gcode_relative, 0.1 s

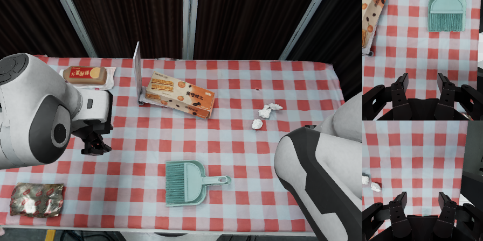R 362 -351 203, 0 0 -100, -100 -4 0, 55. L 411 143 193, 1 -23 -97, -100 -6 0, 50. Camera 176 -57 872, 40 1 -92, 4 -100 1

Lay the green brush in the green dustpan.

T1 G91 G1 X0.0 Y0.0 Z0.0 A0.0 B0.0 C0.0 S55.0
T2 G91 G1 X0.0 Y0.0 Z0.0 A0.0 B0.0 C0.0 S50.2
